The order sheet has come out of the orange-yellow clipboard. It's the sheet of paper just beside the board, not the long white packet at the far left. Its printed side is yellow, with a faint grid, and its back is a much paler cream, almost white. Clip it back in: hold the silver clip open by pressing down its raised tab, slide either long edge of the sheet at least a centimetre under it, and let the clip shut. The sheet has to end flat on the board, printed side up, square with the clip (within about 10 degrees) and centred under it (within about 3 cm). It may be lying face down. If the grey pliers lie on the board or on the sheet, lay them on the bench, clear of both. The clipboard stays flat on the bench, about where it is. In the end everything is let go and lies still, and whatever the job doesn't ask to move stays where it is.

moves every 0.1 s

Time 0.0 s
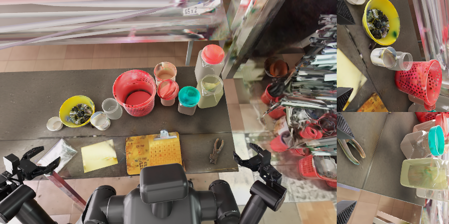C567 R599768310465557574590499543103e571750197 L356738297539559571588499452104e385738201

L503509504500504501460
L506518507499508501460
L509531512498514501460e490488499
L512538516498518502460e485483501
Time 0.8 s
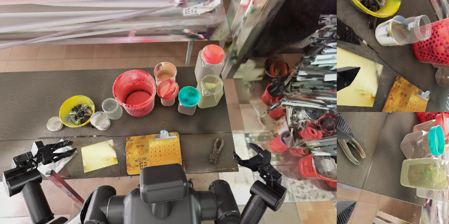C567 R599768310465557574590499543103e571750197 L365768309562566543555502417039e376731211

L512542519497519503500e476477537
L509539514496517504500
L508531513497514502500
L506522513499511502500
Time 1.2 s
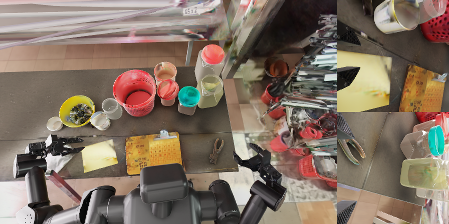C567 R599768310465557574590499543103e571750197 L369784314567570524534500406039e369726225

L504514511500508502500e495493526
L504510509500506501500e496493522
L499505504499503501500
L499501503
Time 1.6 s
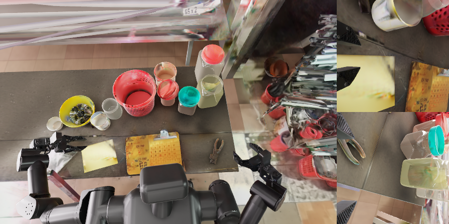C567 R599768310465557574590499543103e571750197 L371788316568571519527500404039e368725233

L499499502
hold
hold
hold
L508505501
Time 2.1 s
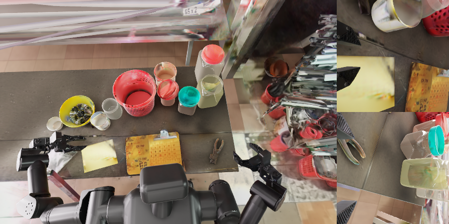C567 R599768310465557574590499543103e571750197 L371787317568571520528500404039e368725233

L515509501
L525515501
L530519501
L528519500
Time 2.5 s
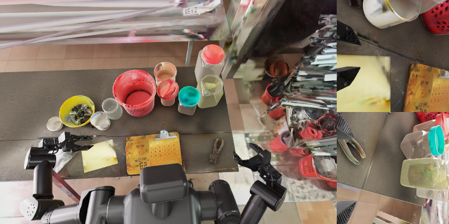C567 R599768310465557574590499543103e571750197 L380793318568571520528500404039e369727231

L523517499
L514515500
L507514500
L502511501
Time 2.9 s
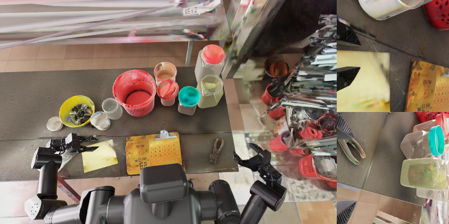C567 R599768310465557574590499543103e571750197 L385799318568571519527500404039e371730230

L501509501
L500505501
L500504500
L500504499
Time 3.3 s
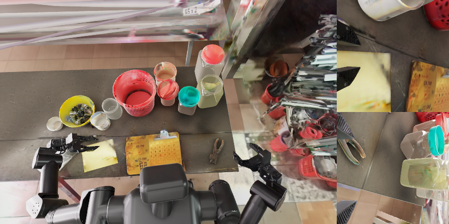C567 R599768310465557574590499543103e571750197 L385800319568570520527501404039e371731231

L500504498
L500504498
L500504498
L500504498
L500504498
L500504498
L500504498
L500504498
L500504498
L500504498
L500503498499500500461
L500502498499500500461
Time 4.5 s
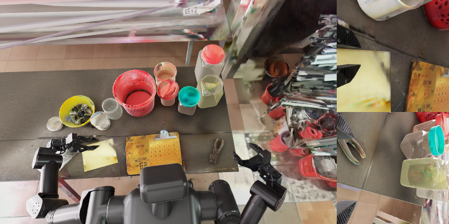C567 R599768310465557574590499543103e571750197 L385800319569570519527500404030e371731231

L500503499500499501471
L500504496499500501488
L500504495498501500493
L501503496498501500493
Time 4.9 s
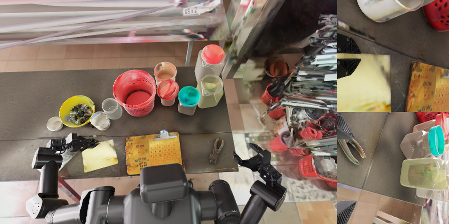C567 R599768310465557574590499543103e571750197 L385799319568570520527501404009e371731231

L501503497499500500493
L501503497
L501503497
L501503497
L501503497
L501503497
L501503497
L501503497
L501503497
L501503497
L501503497
L501503497
L501503497
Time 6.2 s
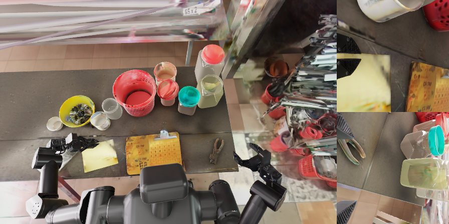C567 R599768310465557574590499543103e571750197 L385799319568570520527501404009e371730231

L501493496499500500508
L502482495
L502463496
L503451495500502501500
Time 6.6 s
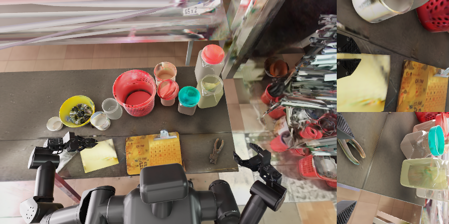C567 R599768310465557574590499543103e571750197 L385792318569570520528500404009e369726227

L504443493500504501500
L505440492500504501500
L505441493
L505443494501502500500
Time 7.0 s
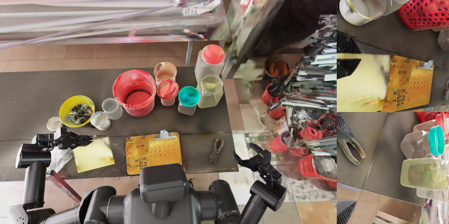C567 R599768310465557574590499543103e571750197 L387765315569571517524499403009e366717222

L505451495501503500500
L504457497
L504466498e495485498
L503473498e495484499
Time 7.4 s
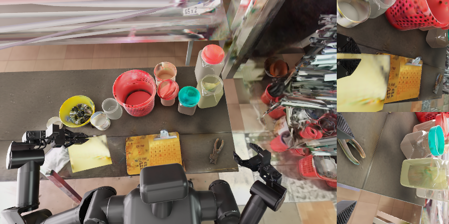C567 R599768310465557574590499543103e571750197 L388750314569570517523501403009e365714220

L501488497
L501496498
L502499499
L502498500
L502498500
L502498500
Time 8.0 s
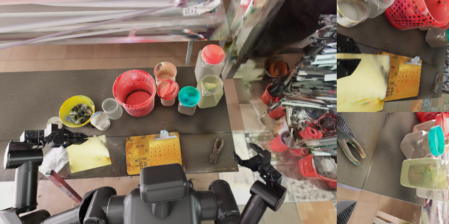C567 R599768310465557574590499543103e571750197 L388747314569571516523500403009e364712220

hold
hold
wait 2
L511500500499501500500
L522499501
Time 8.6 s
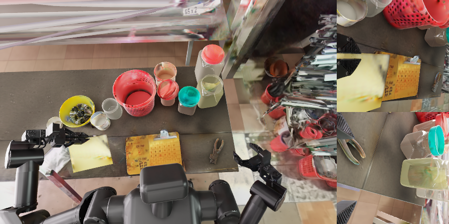C567 R599768310465557574590499543103e571750197 L391747314569571515522500402009e364712220

L537498501498502500500
L548498501497502499500
L558497500496502500500
L562497500496502500500e494483514
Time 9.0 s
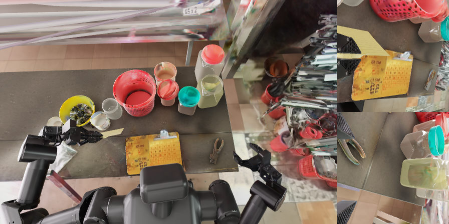C567 R599768310465557574590499543103e571750197 L409746315570570512522495403009e363710222

L564496500497503500500
L562498499496503500500
L563498500496504500500
L562497501496503501500
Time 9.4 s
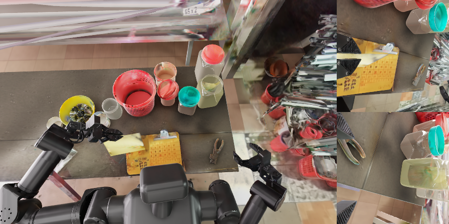C567 R599768310465557574590499543103e571750197 L436744316572569507519490402009e360699232

L561497500496503502500
L561498500497503502500
L560502500497503502500
L559506499496503501500
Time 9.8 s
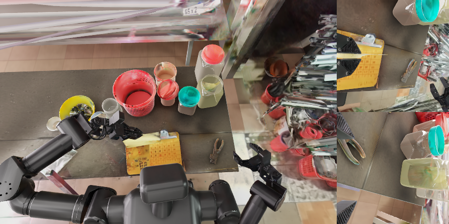C567 R599768310465557574590499543103e571750197 L465742318573569502517484403009e365677254

L556510501497503501500
L553513503499502502500
L546514502
L539513501
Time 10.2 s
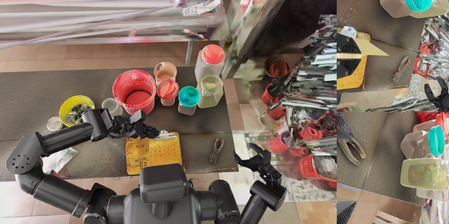C567 R599768310465557574590499543103e571750197 L486746319572569500516483403009e376668272

L530511502
L524508502
L513504502
L504502501
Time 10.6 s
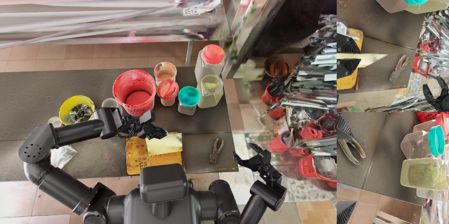C567 R599768310465557574590499543103e571750197 L494749320572570499515483403009e382667280

L500500503
L500500503
L500499502
L499499502
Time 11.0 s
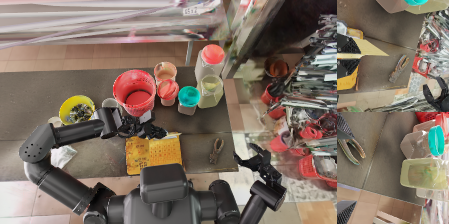C567 R599768310465557574590499543103e571750197 L494749320572570499515483403009e382667280

L499499502
hold
hold
hold
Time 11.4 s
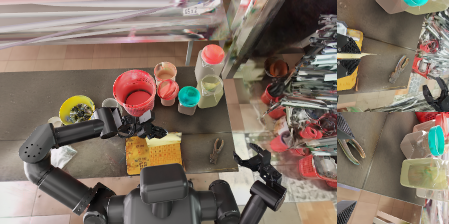C567 R599768310465557574590499543103e571750197 L494749320572570499516483403009e382667280

R490501503499496499460 L500500500500500500490
R479502507499492498460
R464503512498486497460 L501509495
R454505514497482496460e529487500 L502518490
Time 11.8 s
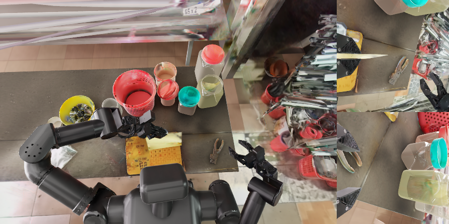C567 R589769313458560568584497555062e576749198 L494750320572570501516484403008e382668280

R445505517497479494473e537485506 L503523475
R441508516496477494483 L504521467
R438507518496476494493 L505514460
R439506520497476494500 L505509458
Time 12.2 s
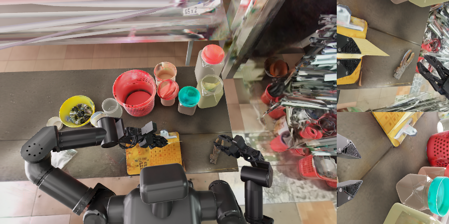C567 R566772320444567549562494579040e591744207 L496757308571570501516484403008e380672279

R438505520497476494500 L506514456
R440505520497476494500 L506522456
R440505521497476494500 L505533457
R441505521497477494500 L505538459
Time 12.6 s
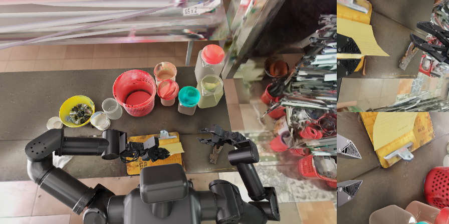C567 R541775327437574525531495595040e604741232 L498766294572570502516486402008e379678280

R442504521497477494500 L504543462497501500493
R444503521498477494500 L504545465496501500493
R451501520499480495500 L503546472496500500493
R456500519499482496500 L502544478
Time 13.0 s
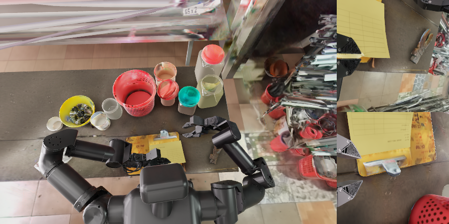C567 R522777333439579504504498600040e603739258 L500781284572569501516485402008e381689285

R465499515499486497500 L500539486
R472499512499490497500 L500533491
R478500509500492498500 L500524495
R480500507500493498500 L500518495
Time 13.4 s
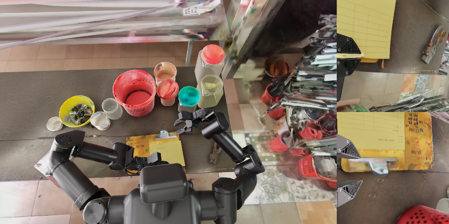C567 R509778337443582493487500599040e594739274 L500795282572569500516483403008e384698287

R490500504499496499500 L500509497
R496499502 L499504497
L500501498
hold
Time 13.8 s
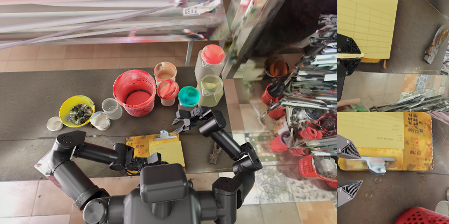C567 R507778338443582491484500599040e592739277 L500796281572569499516483403008e385700288

hold
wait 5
R489504500500500500460
R479507499500500500460
R470510498500500500470
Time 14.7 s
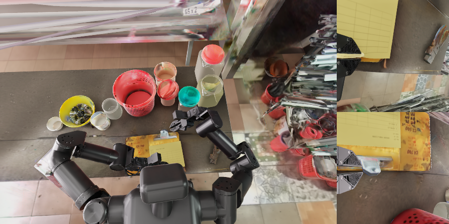C567 R501780338443582491484500599005e588740278 L500796281572569499516482403008e385700288

R467512499501500500490
R467512499
R470512499
R481513500
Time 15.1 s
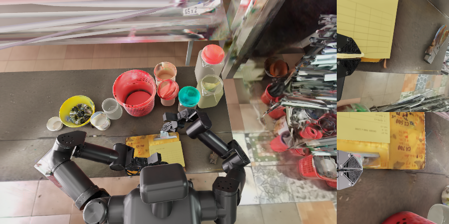C567 R489785337443582491484500599000e580744281 L500796281572569499516482403008e385700288

R491514501
R498512505
R499509506
R500509507
